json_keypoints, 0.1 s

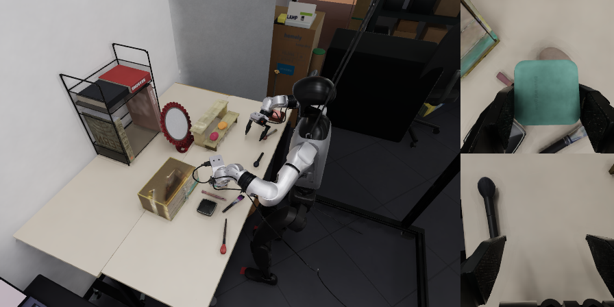R 260 -127 71, 19 69 -70, 96 -28 -1, 77. L 302 210 87, 34 -46 -82, -78 -62 2, 53. Camera -14 859 974, 26 -65 -71, -93 -37 0
{"right": {"points": [236.7, -209.4, 154.7, 212.9, -113.3, 71.3, 306.2, -140.1, 70.3]}, "left": {"points": [260.6, 266.0, 185.0, 273.2, 187.8, 87.8, 330.0, 232.9, 86.0]}}

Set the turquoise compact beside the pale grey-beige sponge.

{"right": {"points": [235.7, -211.4, 154.4, 212.0, -115.6, 70.4, 305.9, -143.4, 69.3]}, "left": {"points": [273.8, 238.9, 180.9, 280.4, 164.5, 83.2, 328.0, 189.0, 82.4]}}
